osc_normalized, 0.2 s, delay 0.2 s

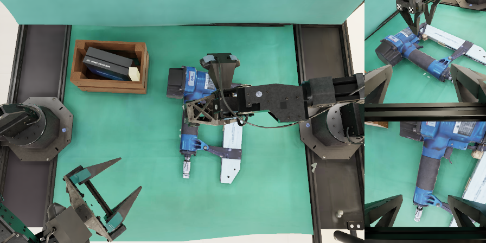R 10 -42 163, 10 28 -96, 14 -95 -26, 68. L -143 133 264, 60 -73 -33, -80 -57 -18, 69. Camera -132 21 781, 20 -1 -98, -1 -100 1

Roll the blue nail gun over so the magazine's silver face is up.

[-0.039, 0.046, -0.118, -0.082, 0.016, -0.115, -0.98, -0.002, -0.001, -0.001, 0.000, 0.000, 0.000, -1.00]
